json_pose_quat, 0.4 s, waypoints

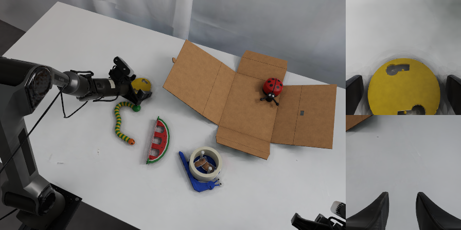R 218 -329 151, 64 -9 -77, -14 -99 1, 28. L 458 271 17, 70 -35 -62, -45 -89 0, 89. Camera 26 -50 732, 45 20 -87, 41 -91 0
{"right": {"position": [0.218, -0.329, 0.151], "rotation": [0.026, 0.938, -0.063, 0.341], "gripper": 0.028}, "left": {"position": [0.458, 0.271, 0.017], "rotation": [0.099, 0.876, -0.209, 0.424], "gripper": 0.089}}

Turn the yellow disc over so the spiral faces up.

{"right": {"position": [0.217, -0.329, 0.151], "rotation": [0.025, 0.937, -0.066, 0.342], "gripper": 0.027}, "left": {"rotation": [0.103, 0.876, -0.209, 0.423], "gripper": 0.077}}
